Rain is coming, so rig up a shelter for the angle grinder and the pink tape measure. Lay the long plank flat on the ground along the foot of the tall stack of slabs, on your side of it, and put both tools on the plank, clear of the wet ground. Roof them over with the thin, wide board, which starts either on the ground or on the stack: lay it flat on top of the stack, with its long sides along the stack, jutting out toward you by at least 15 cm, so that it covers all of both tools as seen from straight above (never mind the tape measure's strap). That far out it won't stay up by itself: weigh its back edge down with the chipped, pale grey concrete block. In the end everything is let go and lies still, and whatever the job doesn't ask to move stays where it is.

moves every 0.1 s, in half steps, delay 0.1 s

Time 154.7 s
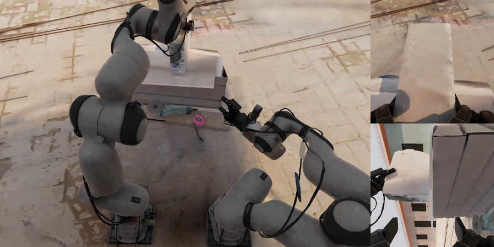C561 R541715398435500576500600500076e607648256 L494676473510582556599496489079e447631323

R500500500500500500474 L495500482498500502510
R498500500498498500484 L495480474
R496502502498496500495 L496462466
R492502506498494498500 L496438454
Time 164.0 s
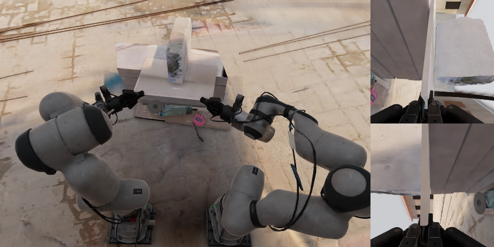C561 R519716402418503557502600498009e613647277 L448717411587503549502400504009e425624307

R470494497504492504491 L522488497508508496491
R474494503504492504491 L522486501508508496491
R478494505504492502491 L520486503508508496491
R478494505504492502491 L520486503508508498491
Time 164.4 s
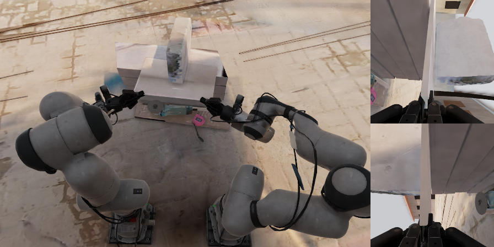C561 R519716402418501557500600498009e613648277 L448717411587502549501400503009e425624308

R482494505502492500491 L518486505508508498491
R488494503502492500491 L516486505508508498491
R490494502502492500491 L514486505508506498491
R490494502502492500491 L514486505508506498491
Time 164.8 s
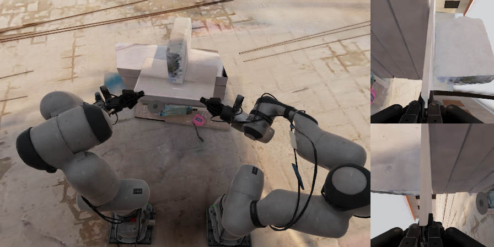C561 R519716402417501556500600499009e613648278 L448717411587502549500400503009e425624308

R490494502502492500491 L514486505506506500491
R492494502502492500491 L514486505506506500491
R492494502502494500491 L514486505506506500491
R492494502502494500491 L514486505506506500491
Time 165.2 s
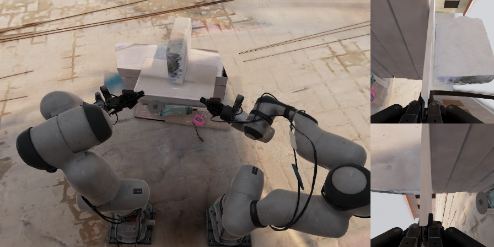C561 R519716402417501556500600499009e613648278 L448717411587502549500400503009e425624309

R492494502502494500491e495494520 L514486505506506500491
R492494502502494500491e495494520 L514486505506506500491
R492494502502494500491e495494520 L514486505506506500491
R484490493498494500491 L514482495504506500491
R477484483496494500491 L513478485502506500491
R475484471494494502491 L511478477500506500491
R472482461494494502491 L508476468498508500491
R472484451496496502491 L504478460498508500491
R469488439 L502482452500508500491
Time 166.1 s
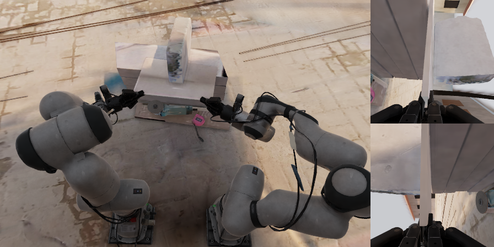C561 R519715402417502556501600497009e613647276 L448715411588502548500400504009e425624308

R465492432 L501488446502508500491
R464494426 L501492444502508500491
R463500434504494504491 L508496450506508500491
R463506444508494504491 L512500455508506500491
